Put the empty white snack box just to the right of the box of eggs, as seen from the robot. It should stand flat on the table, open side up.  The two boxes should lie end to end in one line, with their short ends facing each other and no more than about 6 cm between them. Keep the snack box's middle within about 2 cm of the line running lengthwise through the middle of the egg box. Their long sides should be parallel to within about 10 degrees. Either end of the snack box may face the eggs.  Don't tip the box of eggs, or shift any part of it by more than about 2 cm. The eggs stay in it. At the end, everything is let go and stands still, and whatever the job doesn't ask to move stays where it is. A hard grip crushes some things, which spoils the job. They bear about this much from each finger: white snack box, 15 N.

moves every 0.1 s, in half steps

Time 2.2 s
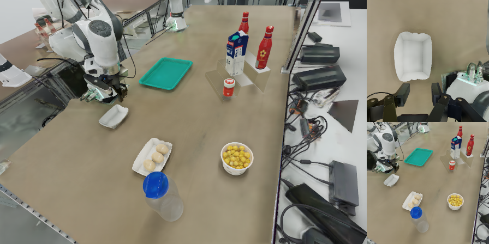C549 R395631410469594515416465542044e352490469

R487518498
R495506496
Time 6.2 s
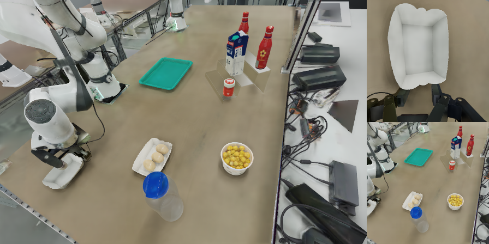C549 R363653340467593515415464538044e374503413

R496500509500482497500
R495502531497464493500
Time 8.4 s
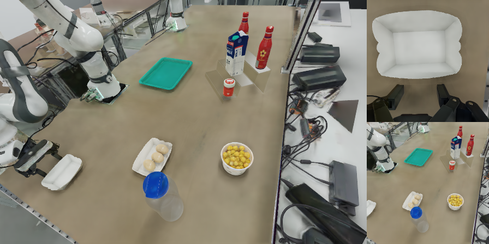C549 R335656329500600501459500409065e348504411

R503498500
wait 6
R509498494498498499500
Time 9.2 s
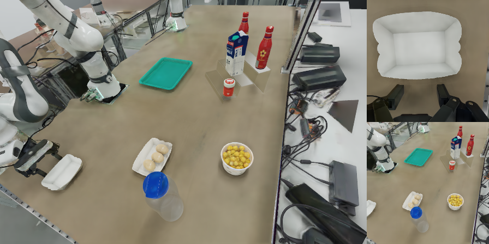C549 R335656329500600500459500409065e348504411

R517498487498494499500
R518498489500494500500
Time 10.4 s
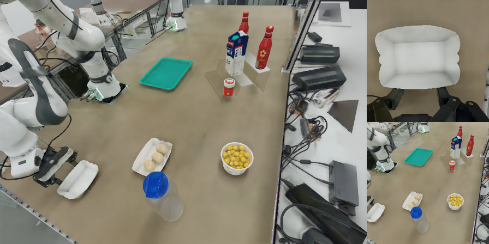C549 R363655318501600499461499408065e357507405

R562502473
R563502471
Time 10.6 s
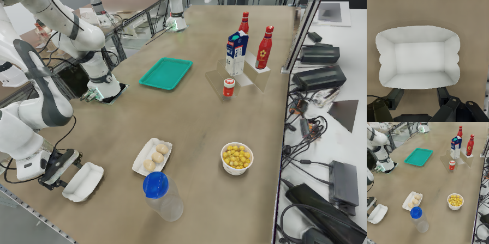C549 R370655315501600499461499408065e359509404

R563502471
R561502470
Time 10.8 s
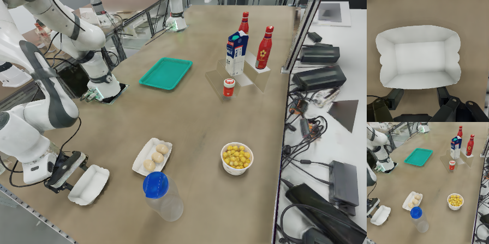C549 R377655312501600499461499408065e362510402

R561502470502502501500
R563502471
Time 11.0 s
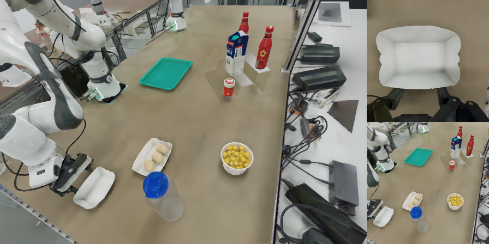C549 R384655309501600499460500408065e364512400

R563502471
R561502470
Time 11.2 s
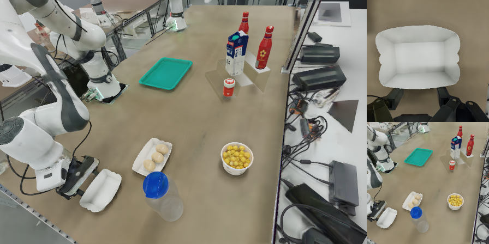C549 R391655307501600499460500408065e367514398

R561502470
R562502469
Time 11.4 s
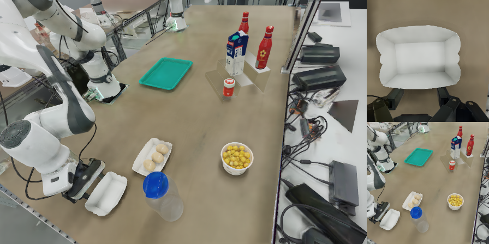C549 R398655304501600499460500408065e369517396

R562502469502502501500
R562502469
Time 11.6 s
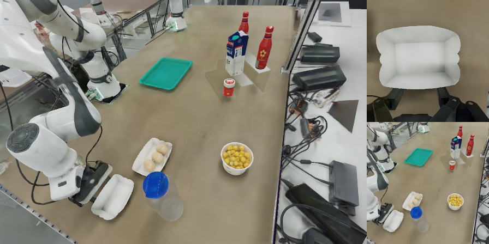C549 R405655301501600500459500409065e372519394

R561504470
R550504475
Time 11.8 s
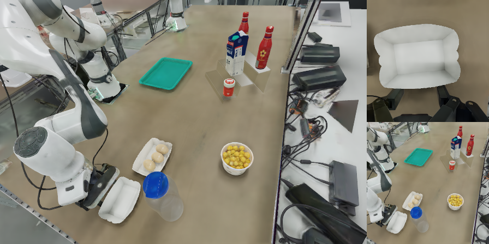C549 R412655298501600500459500409065e375522392

R540502479
R522500484
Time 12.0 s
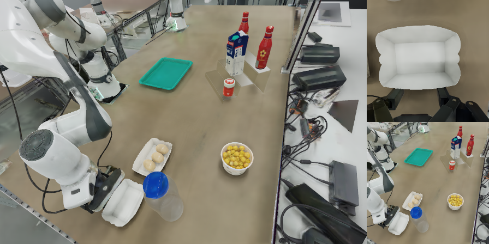C549 R415655296501600500459500409065e377525391

R515502489
R505504494
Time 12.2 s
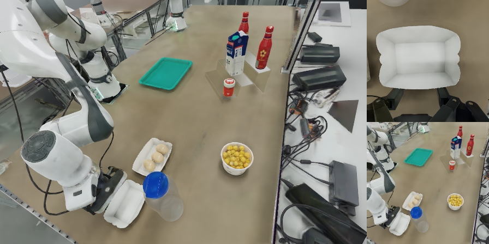C549 R417655295501600500459501409065e377525391

R498502496
R482494504
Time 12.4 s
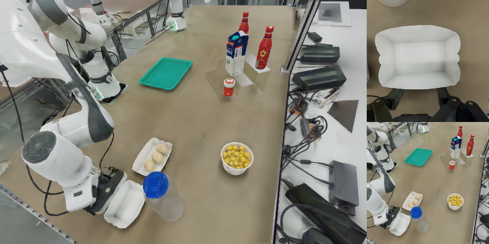C549 R417655295501600500459500409065e377525391

R473488510
R471460513
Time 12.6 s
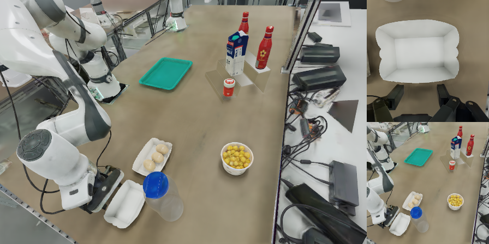C549 R414653296501600500459500409065e376523392

R479438509
R499414504
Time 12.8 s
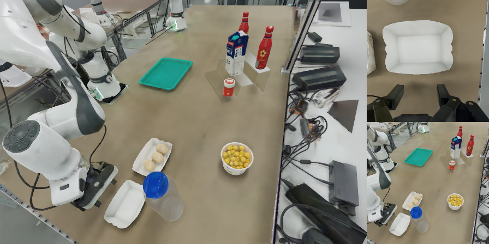C549 R412645297500600499459500409065e375519395

R513406499
R511446498
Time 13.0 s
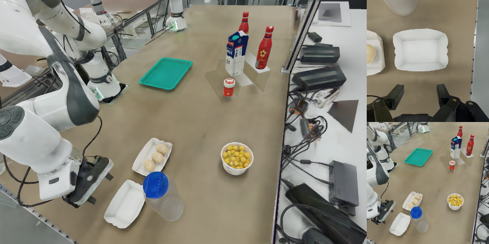C549 R414636296501600500459500409065e375516398

R503488500
R497516500
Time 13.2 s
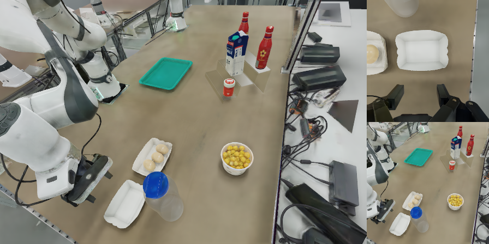C549 R414635297500600500459500409065e375515398

R498508496
R498496499
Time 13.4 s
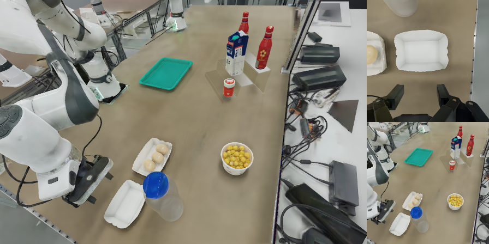C549 R414636296501600500459500409065e375516398

hold
hold
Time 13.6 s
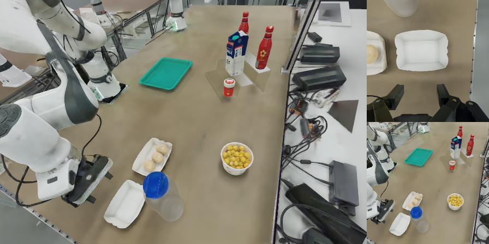C549 R414636297501600500459500409065e375515398

hold
hold
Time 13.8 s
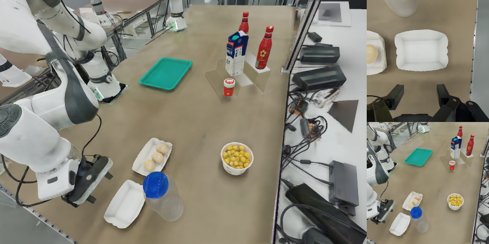C549 R414636297501600500459500409065e375516398

hold
hold
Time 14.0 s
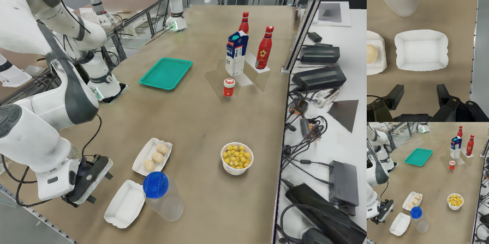C549 R414636297500600500459500409065e375516398

hold
hold
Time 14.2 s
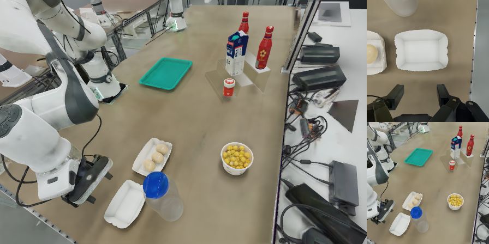C549 R414636297500600500459500409065e375516398

hold
hold
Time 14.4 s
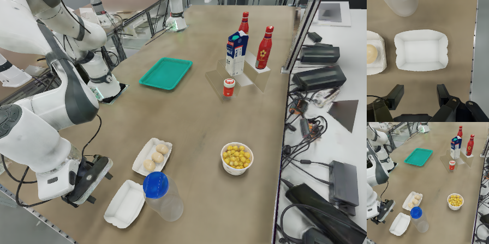C549 R414636296500600500459500409065e375516398

hold
hold
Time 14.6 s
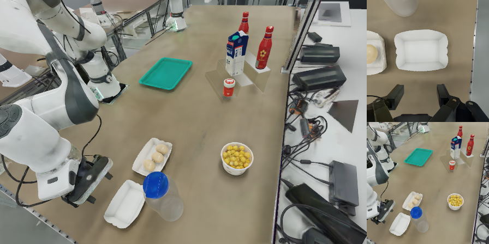C549 R414636296500600500459500409065e375516398

hold
hold
